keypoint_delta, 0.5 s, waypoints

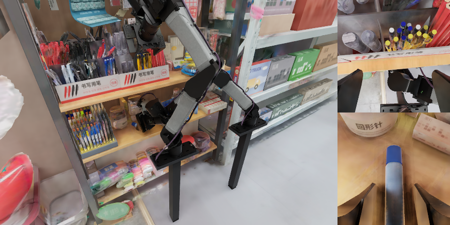R -162 581 808, -77 38 51, 56 1 83, 47. L -105 182 745, -36 57 74, 90 -1 44, 87. Camera 604, -1 53 85, 100 1 0

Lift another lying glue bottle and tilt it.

R502505505494497488495500498 L500500500
